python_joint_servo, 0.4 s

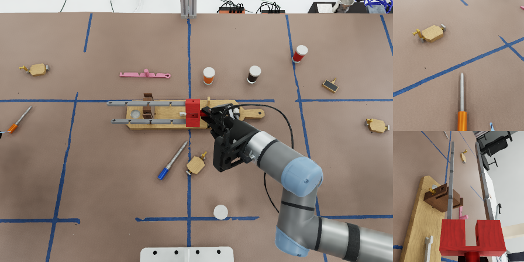R joints 19 -66 92 -19 65 -41, 464 -55 171, 68 59 -43, 54 -1 84, 19. L joints -47 -78 -85 -175 -101 -37, 458 601 71, 51 -28 -81, -48 -88 0, 40. Camera 173 -11 813, 35 -2 -94, -2 -100 2
right.servo_j([0.340, -1.151, 1.607, -0.338, 1.132, -0.710])
right.gripper.move(0.019)
left.servo_j([-0.822, -1.361, -1.487, -3.054, -1.760, -0.652])
left.gripper.move(0.040)

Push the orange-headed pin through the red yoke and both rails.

right.gripper.move(0.000)
left.servo_j([-0.818, -1.369, -1.463, -3.076, -1.756, -0.665])
